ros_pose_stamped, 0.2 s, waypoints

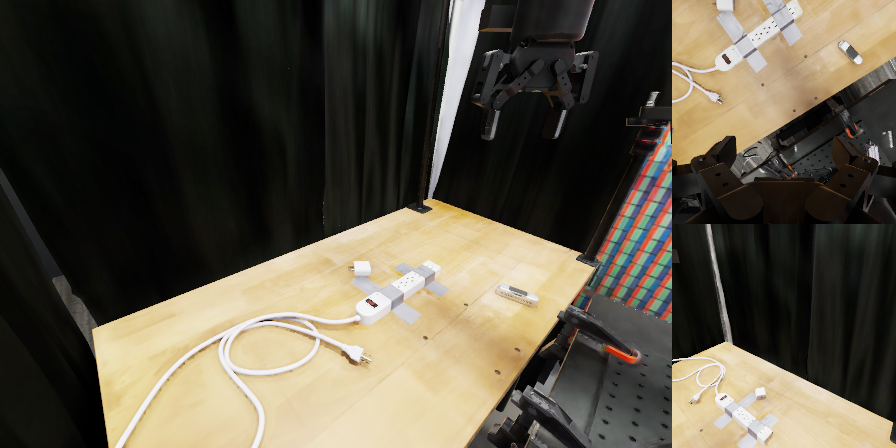R 363 8 404, -4 0 -100, -56 -83 2, 85. Camera 214 467 465, 68 -58 -45, -64 -77 3
pose: {position: {x: 0.3628, y: 0.0078, z: 0.4045}, orientation: {x: 0.956, y: -0.293, z: -0.018, w: 0.007}}
gripper: {position: 0.0850}

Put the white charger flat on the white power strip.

pose: {position: {x: 0.4396, y: 0.0124, z: 0.3288}, orientation: {x: 0.985, y: -0.132, z: -0.103, w: 0.048}}
gripper: {position: 0.0790}
